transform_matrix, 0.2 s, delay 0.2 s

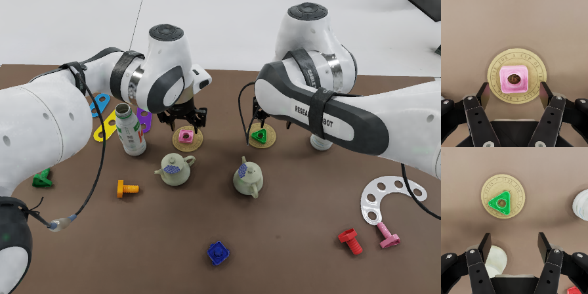R 624 -136 116, -1 0 -100, -3 -100 0, 69. L 643 124 52, 0 0 -100, -9 -100 0, 68. Camera 167 0 762, 51 2 -86, 4 -100 0
right matrix: 0.999 -0.031 -0.009 0.624 -0.031 -1.000 0.002 -0.136 -0.009 -0.002 -1.000 0.116; gripper: 0.069
left matrix: 0.996 -0.094 -0.002 0.643 -0.094 -0.996 0.000 0.124 -0.002 0.001 -1.000 0.052; gripper: 0.068

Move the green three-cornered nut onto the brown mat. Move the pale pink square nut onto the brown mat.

right matrix: 0.999 -0.041 0.002 0.649 -0.041 -0.999 -0.002 -0.105 0.002 0.002 -1.000 0.065; gripper: 0.068
left matrix: 0.996 -0.094 -0.003 0.644 -0.094 -0.996 -0.001 0.124 -0.003 0.001 -1.000 0.052
